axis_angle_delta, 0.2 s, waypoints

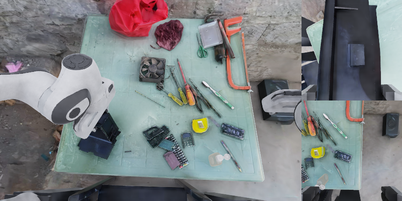R 327 -434 316, -1 0 -100, 2 -100 0, 78. L 327 151 175, -22 1 -98, 91 -35 -21, 68. Camera 122 -39 860, 38 1 -92, 3 -100 0

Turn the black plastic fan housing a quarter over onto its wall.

left position: 0.7 2.2 2.2; rotation: -0.95 0.25 -0.19 13.3; gripper: 6.1
